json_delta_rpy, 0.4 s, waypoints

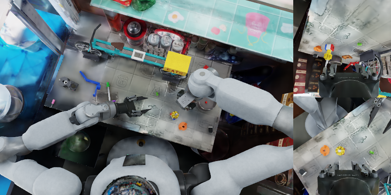R 297 -210 140, -10 13 -99, 81 59 -1, 34. L 317 -59 119, 16 -85 -51, 97 24 -10, 55. Camera 160 -41 1182, 17 -1 -98, -6 -100 0

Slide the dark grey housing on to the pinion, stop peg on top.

{"right": {"position": {"x": -28.1, "y": 12.5, "z": 5.5}, "rotation": {"roll": -4.7, "pitch": -3.5, "yaw": -5.3}, "grip": 0.32}, "left": {"position": {"x": 25.8, "y": 46.7, "z": 16.4}, "rotation": {"roll": 2.7, "pitch": 2.8, "yaw": 9.8}, "grip": 0.56}}
